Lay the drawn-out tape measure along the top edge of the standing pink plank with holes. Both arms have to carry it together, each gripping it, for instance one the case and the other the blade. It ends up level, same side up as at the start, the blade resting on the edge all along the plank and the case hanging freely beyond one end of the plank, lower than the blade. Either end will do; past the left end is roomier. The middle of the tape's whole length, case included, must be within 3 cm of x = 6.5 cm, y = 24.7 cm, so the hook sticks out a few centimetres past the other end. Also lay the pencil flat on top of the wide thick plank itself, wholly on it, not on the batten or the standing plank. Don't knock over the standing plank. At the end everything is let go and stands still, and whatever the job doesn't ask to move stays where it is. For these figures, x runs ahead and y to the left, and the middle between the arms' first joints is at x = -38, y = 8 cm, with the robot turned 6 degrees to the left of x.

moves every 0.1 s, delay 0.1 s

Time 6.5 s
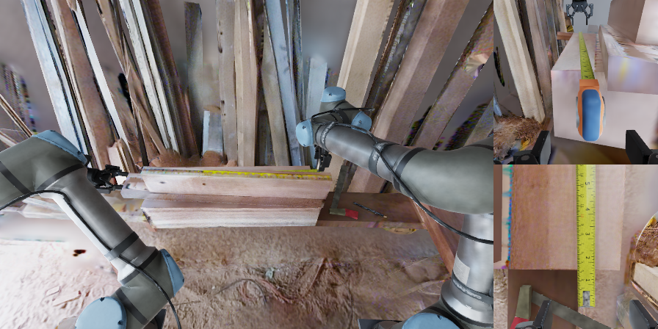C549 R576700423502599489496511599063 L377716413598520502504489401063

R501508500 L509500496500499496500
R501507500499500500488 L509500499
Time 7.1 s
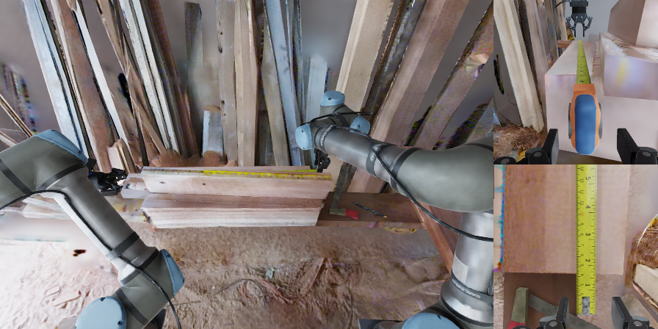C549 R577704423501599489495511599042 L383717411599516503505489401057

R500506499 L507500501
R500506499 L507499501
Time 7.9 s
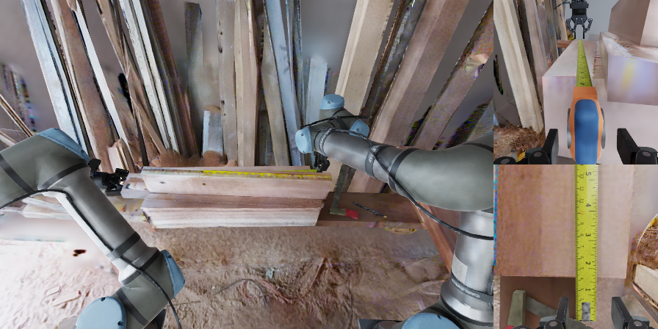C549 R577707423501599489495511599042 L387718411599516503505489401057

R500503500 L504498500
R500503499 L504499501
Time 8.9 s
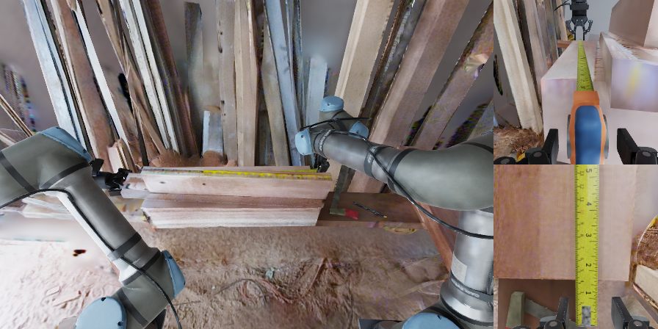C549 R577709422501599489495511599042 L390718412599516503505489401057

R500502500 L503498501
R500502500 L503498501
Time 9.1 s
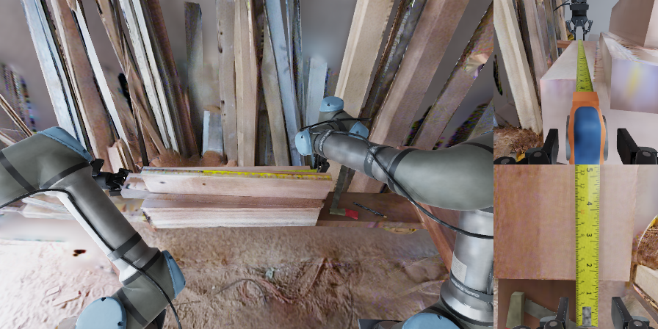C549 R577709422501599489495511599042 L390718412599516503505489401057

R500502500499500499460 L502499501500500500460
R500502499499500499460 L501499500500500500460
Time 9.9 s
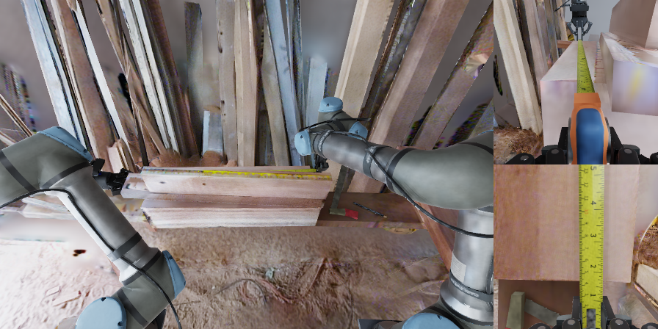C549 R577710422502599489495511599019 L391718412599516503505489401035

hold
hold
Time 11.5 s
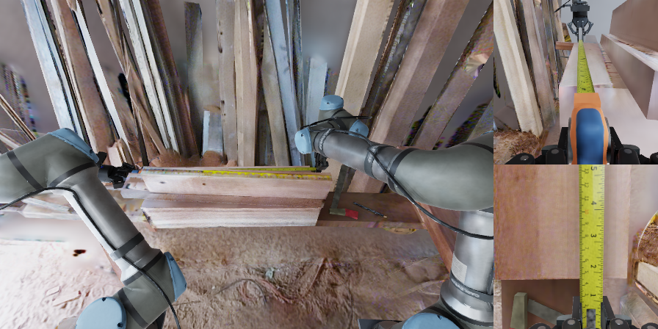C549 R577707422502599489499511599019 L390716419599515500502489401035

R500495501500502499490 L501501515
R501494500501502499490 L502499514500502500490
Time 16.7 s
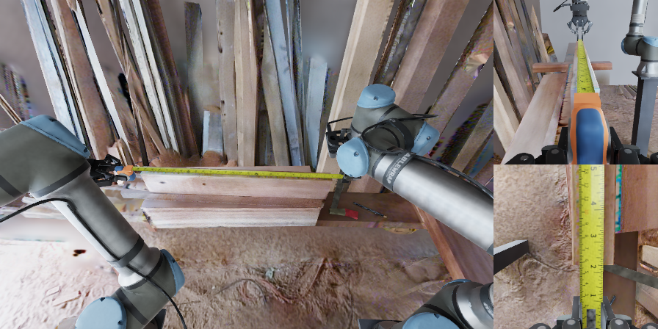C549 R583667381502600500506500600019 L397677392599515494494500400035

R500502500 L500502500
hold
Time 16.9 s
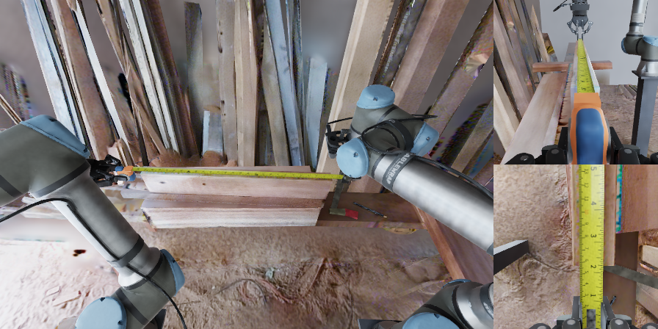C549 R583668381502600500506500600019 L397678392599515495494500400035

hold
hold
R500501500500500500521 L500501500500500500523
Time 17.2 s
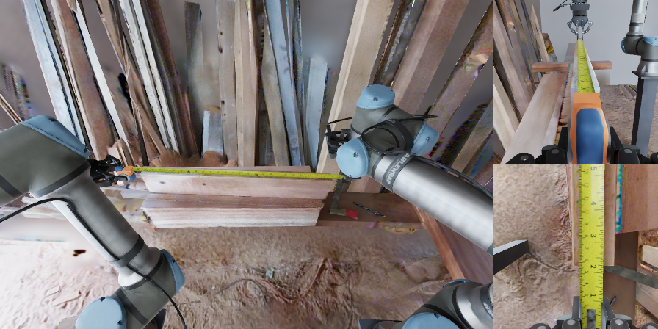C549 R583668381502600500506500600019 L397678392599515495494500400035

R500501500500500500521 L500501500500500500523
R500501500500500500521 L500501500500500500523
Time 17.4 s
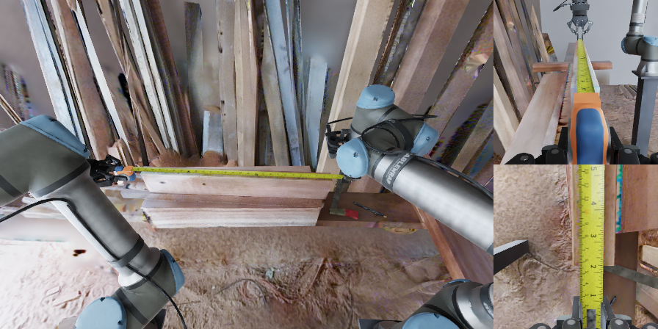C549 R583668381502600500506500600022 L397678392599515495494500400039

R500501500500500500514 L500501500500500500516
hold
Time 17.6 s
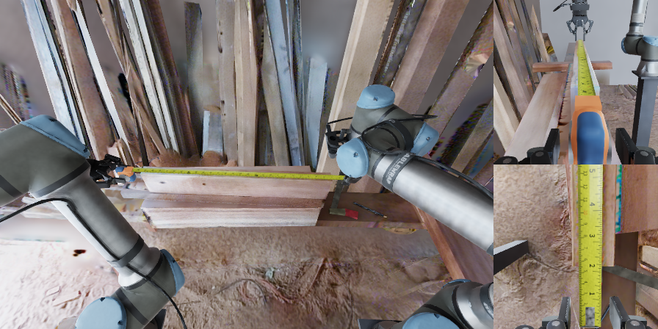C549 R583668381502600500506500600039 L397678392599515495494500400056

hold
hold
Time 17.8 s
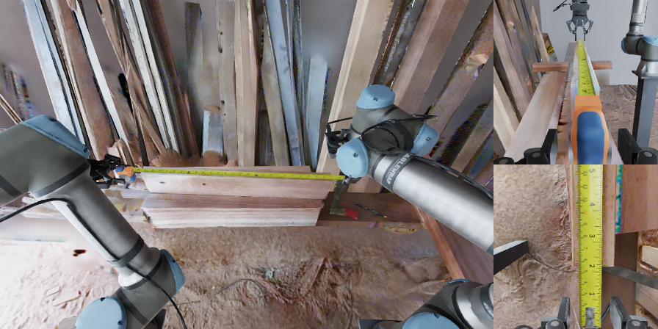C549 R583668381502600500506500600040 L397678392599515495494500400058

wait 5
R500491500 L493495501
R500482500 L486490501
R508472508 L473480502
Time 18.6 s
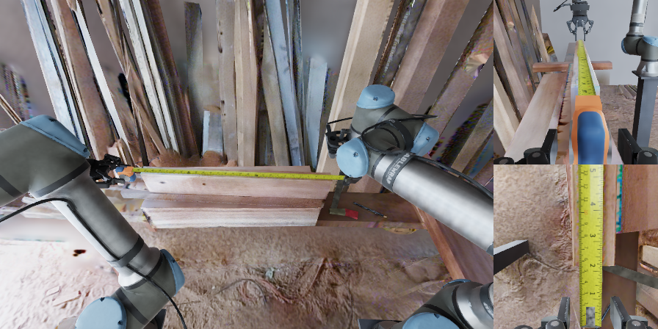C549 R583667381502600500506500600040 L396677392599515495495500400058

R517470515 L466475502
R532466520500500500490 L461469502
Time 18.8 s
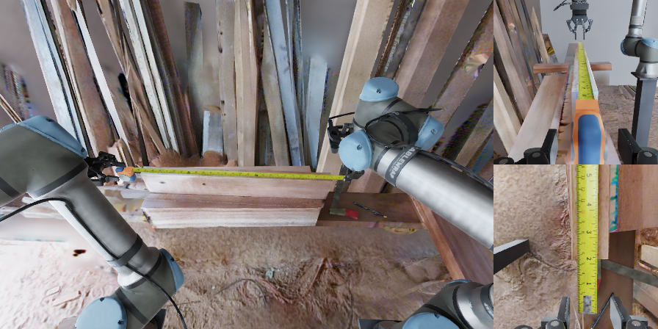C549 R584662382502600500506500600040 L391674392599515495494500400058

R540465519500500500490 L462467502
R539468516500500500484 L469470502
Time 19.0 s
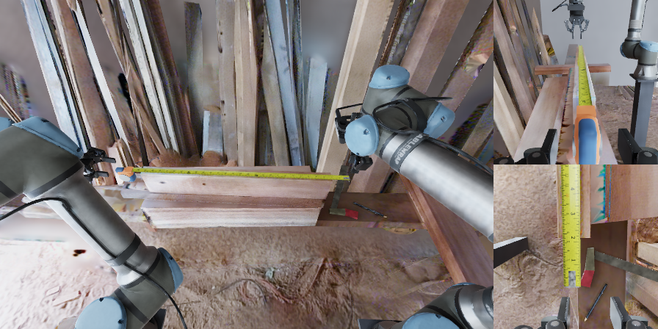C549 R590656386502600500506500600035 L384668393599515495495500400058

R532474512500500500493 L475476502
R517486506500500499494 L488488500
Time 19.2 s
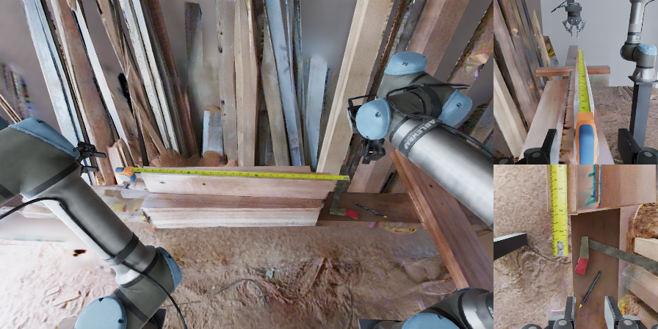C549 R597650389502600499506500600027 L379662393599515495495500400058

R508494503 L494495500
hold
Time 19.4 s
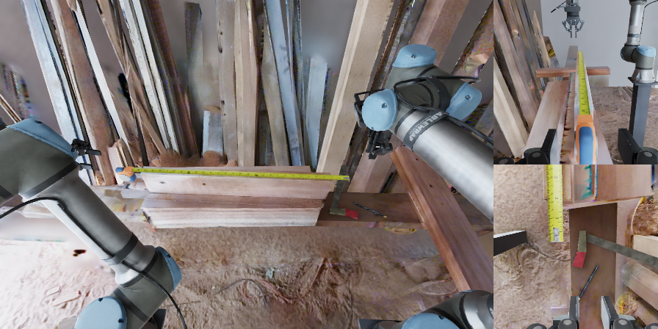C549 R600648390502600499506500600024 L376660393599515495495500400058

hold
hold
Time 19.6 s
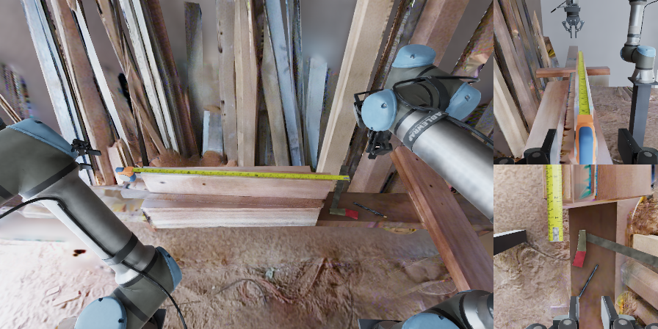C549 R600648390503600500506500600024 L376660393599515495495500400058

hold
R501503502
R503512506501502501500
R506526513501504503500
R510541518501507504500
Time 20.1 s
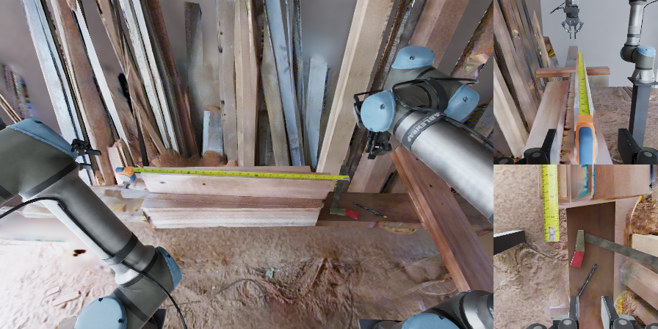C549 R601650391502600500507500600024 L376660393599515494494500400058

R514554521500508505500
R519564521501510505500
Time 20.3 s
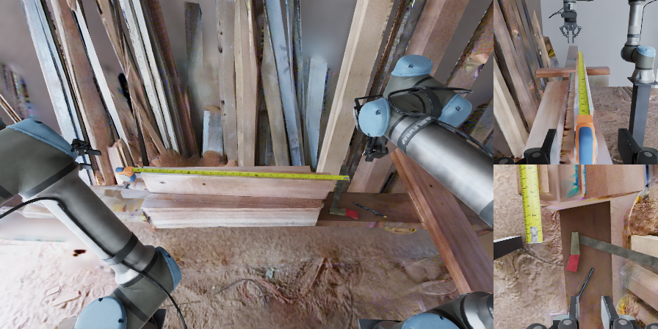C549 R603660396499600501513499599024 L376660393599515495494500400058

R524571519501511506500
R528576515502512506500
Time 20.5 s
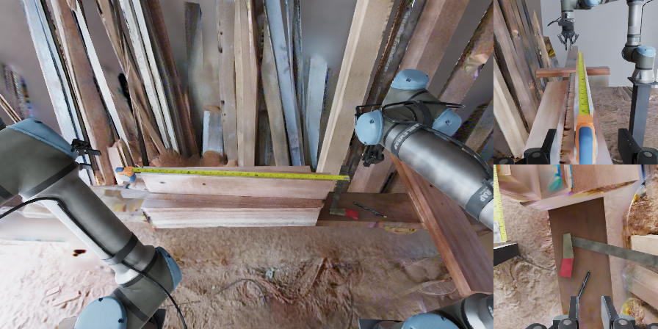C549 R607673400495600502520499598024 L376660393599515495494500400058

R532579510502512506500
R534579503502513506500
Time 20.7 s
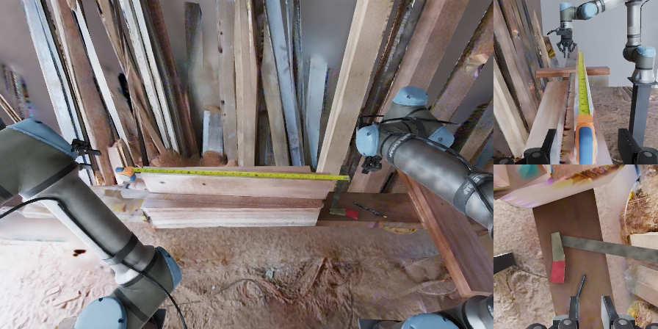C549 R613687402491600504527498596024 L376660393599515495494500400058

R535576496502513506500
R534571490502512506500
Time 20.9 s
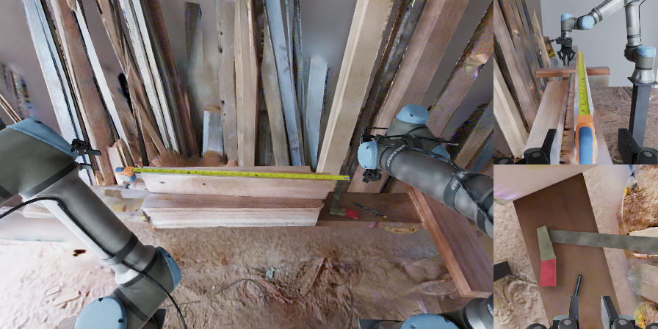C549 R618698403489599506533498594024 L376660393599515495494500400058

R532564485503511506500
R529557481503510506500
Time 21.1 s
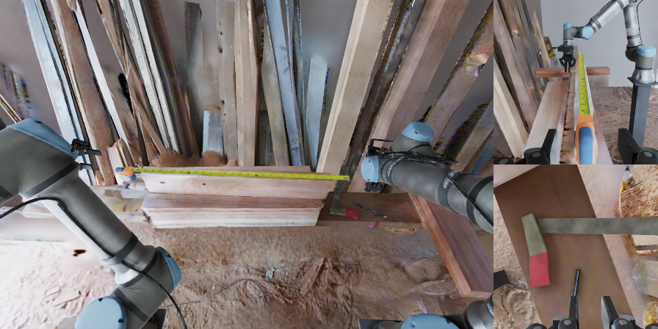C549 R624711401486599508540498591024 L376660393599515495494500400058

R525547479502509505500
R520537481502508504500
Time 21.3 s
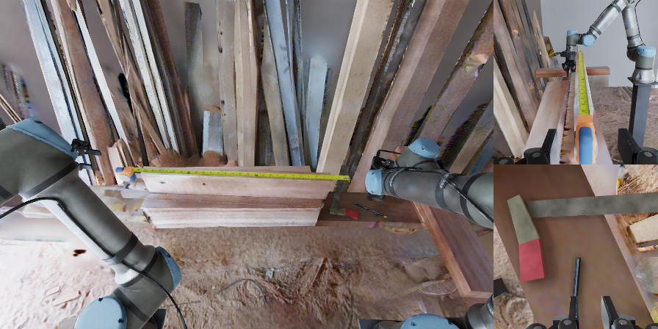C549 R631723396482598512547498588024 L376660393599515495494500400058

R514527485501506503500
R508517490501504502500
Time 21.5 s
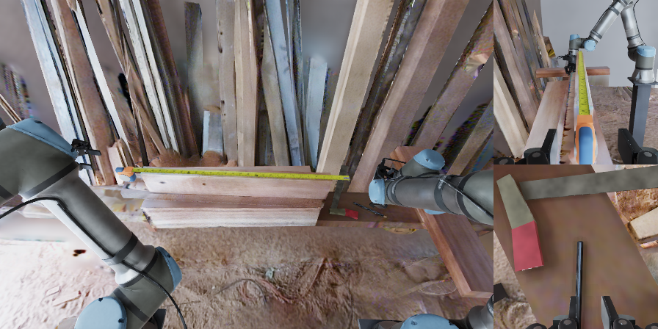C549 R634729393481597514551498586024 L376660393599515495494500400058

R503507495
R501502498
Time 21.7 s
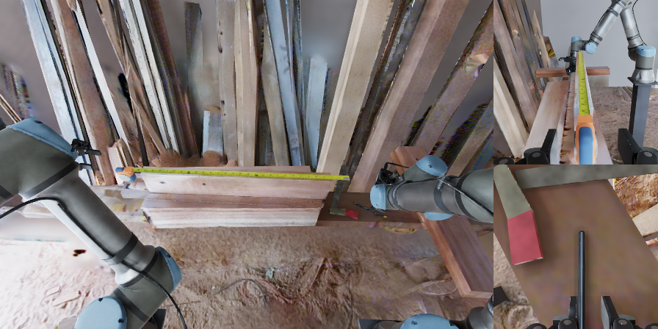C549 R634730393480597514552498585024 L376660393599515495494500400058

hold
hold
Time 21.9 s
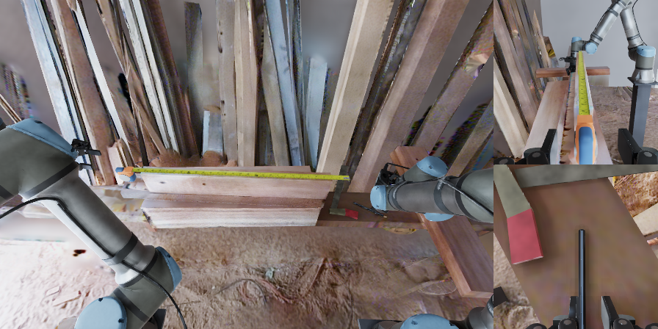C549 R635730392480597514553498585024 L376660393599515495494500400058

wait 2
R499501498
R499501498
R499502498
R499501499
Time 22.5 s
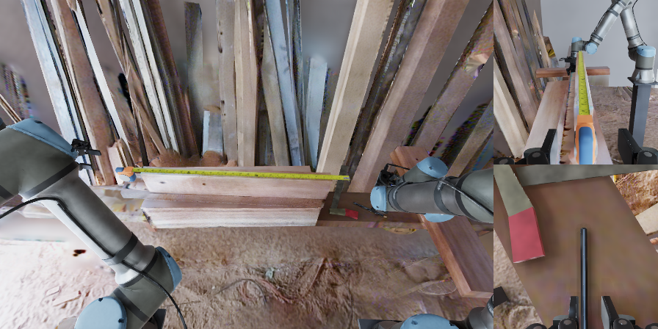C549 R635731392480597514553498585024 L376660393599515495494500400058

R499502498
R499502498
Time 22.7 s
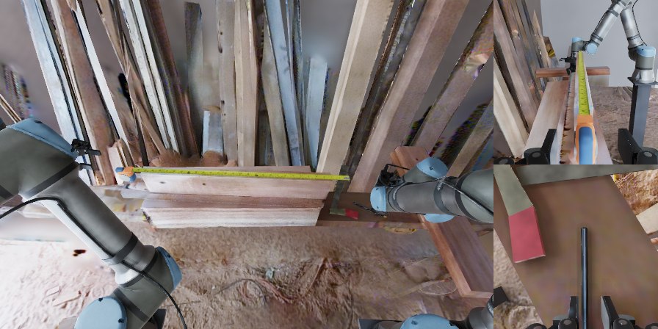C549 R635731392480597514553498585024 L376660393599515495494500400058

R499502498
R499502498
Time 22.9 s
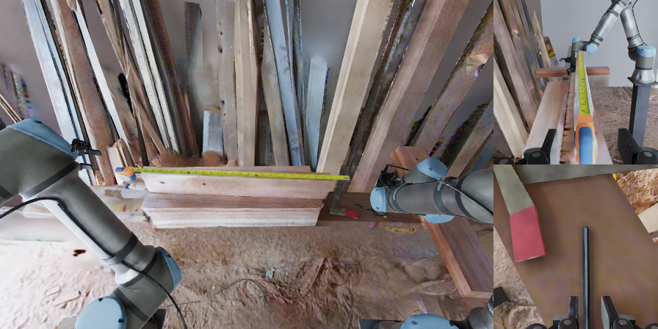C549 R635731391480597514553498585024 L376660393599515495494500400058

R499502498
R499502499
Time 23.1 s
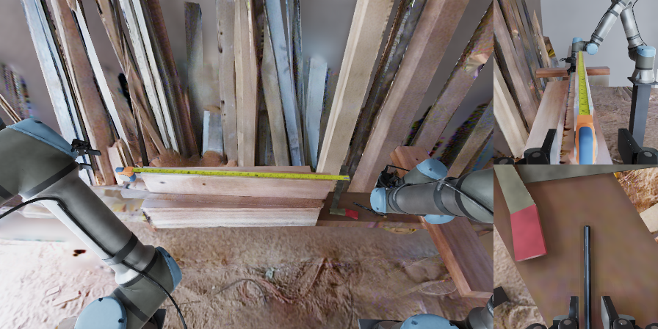C549 R635732391480597514553498585024 L376660393599515495494500400058

R499503499
R499503500
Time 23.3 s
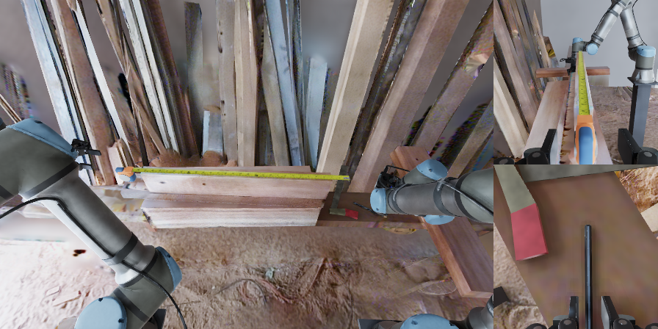C549 R634732391480597514553498585024 L376660393599515495494500400058

R499503500
hold
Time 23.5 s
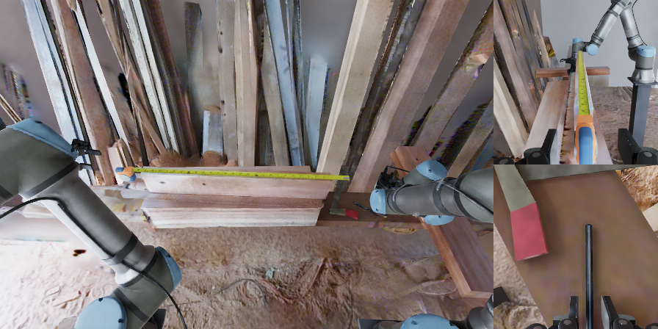C549 R634733390480597514553499585024 L376660393599515495494500400058

R500502500
hold
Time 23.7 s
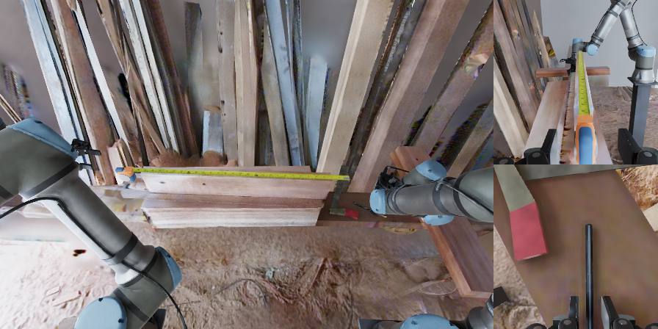C549 R634733390480597514553498585024 L376660393599515495494500400058

R500502500
hold
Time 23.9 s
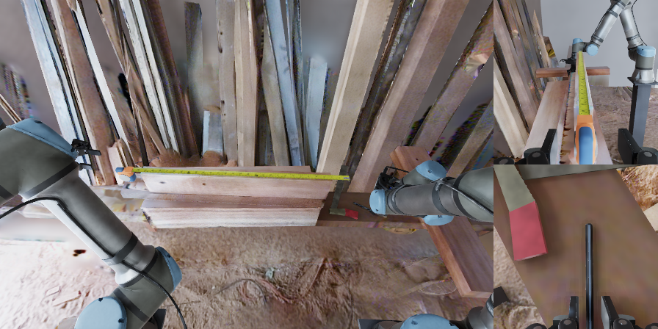C549 R634733390480597514553498585024 L376660393599515495494500400058

R500502500
hold
R500502500
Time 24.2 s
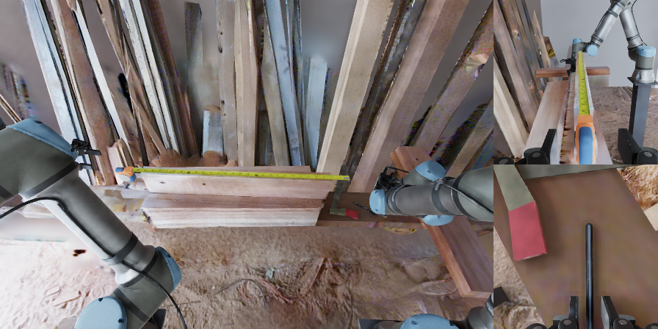C549 R634734391480597514553498585024 L376660393599515495494500400058

R500502500
R500502500
